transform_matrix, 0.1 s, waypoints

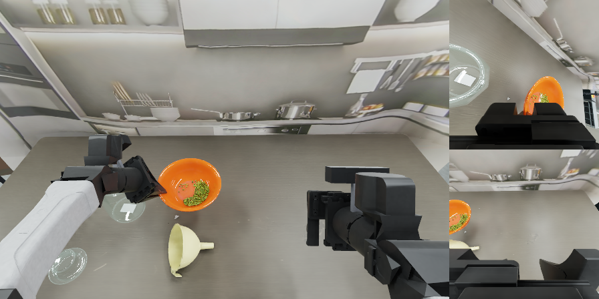R 338 -230 222, 73 -2 -68, -3 -100 0, 74. L 485 151 157, 62 -33 -72, 22 -80 55, 5. Camera 94 -16 694, 72 0 -69, -1 -100 0
right matrix: 0.683 -0.030 0.730 0.338 -0.019 -1.000 -0.024 -0.230 0.730 0.003 -0.683 0.222; gripper: 0.074
left matrix: 0.756 0.221 0.616 0.485 0.500 -0.802 -0.326 0.151 0.422 0.555 -0.717 0.157; gripper: 0.005

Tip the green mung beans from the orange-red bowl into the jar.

right matrix: 0.684 -0.030 0.729 0.338 -0.018 -1.000 -0.024 -0.230 0.729 0.003 -0.684 0.222
left matrix: 0.729 0.166 0.664 0.486 0.490 -0.804 -0.337 0.181 0.478 0.571 -0.668 0.197; gripper: 0.000
